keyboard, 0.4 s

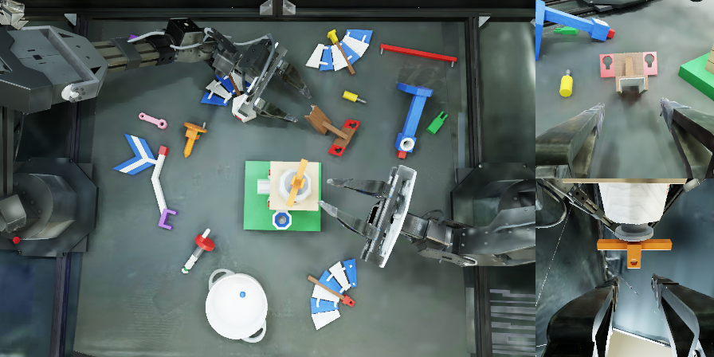R 84 488 22, -93 0 36, -36 0 -93, 27. L 53 654 208, 84 22 -50, -52 1 -86, 50. Camera 694, -2 100 9, 100 2 0

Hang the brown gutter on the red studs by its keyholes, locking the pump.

L> d7 f2 s3
